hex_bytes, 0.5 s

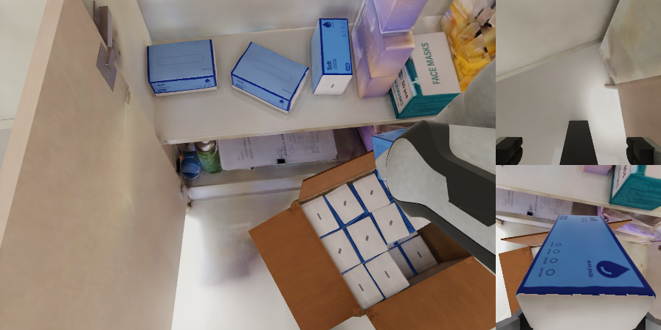R 294 578 169, 4 100 -5, 97 -2 26, 59. L -455 443 254, -1 100 0, 97 0 -26, 78. Camera 1190, 0 96 28, 100 0 0

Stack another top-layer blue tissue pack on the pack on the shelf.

D095BF6A47A1C589A84C180080080080080080000A
